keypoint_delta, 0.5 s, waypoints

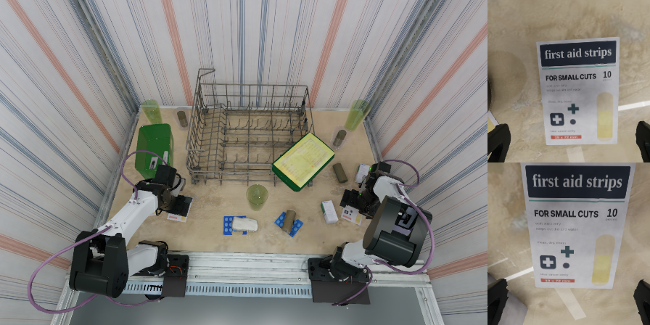R 417 911 361, 1 100 3, 90 1 -45, 90. L -261 901 377, 1 97 24, 98 4 -21, 90. Camera 952, 0 84 54, 100 0 0

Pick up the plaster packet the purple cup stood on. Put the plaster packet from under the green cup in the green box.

R500501499494500500502500496 L498509490511499485502507487
